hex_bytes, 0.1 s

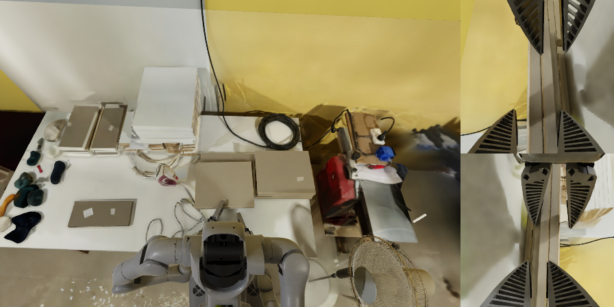R 62 1386 404, -28 21 94, -6 -98 20, 24. L -32 1372 462, 43 11 90, -4 99 -10, 63. Camera 1454, 1 86 50, 100 -1 0

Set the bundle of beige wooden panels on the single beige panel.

800800800800800800CA08077FD7FB800800800708
